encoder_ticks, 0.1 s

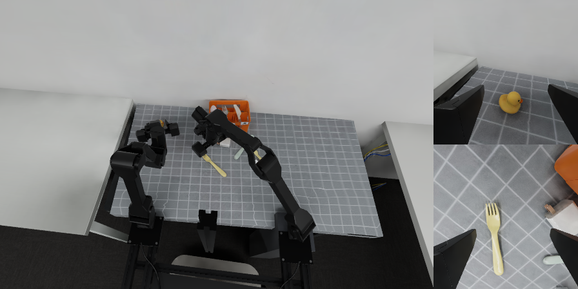R joints 47 143 130 -72 0 2, 340 66 79, 5 6 -100, 71 -70 0, 86. L joints -5 107 29 61 -22 -7, 428 330 111, 91 30 -27, 32 -95 0, 75. Camera -154 29 1009, 48 1 -88, 7 -100 2
2583,3679,3526,1225,2045,2066,86,1992,3264,2378,2740,1794,1968,75

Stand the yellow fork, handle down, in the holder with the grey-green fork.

2622,3740,3575,1200,2046,2071,86,1992,3264,2378,2740,1794,1968,74
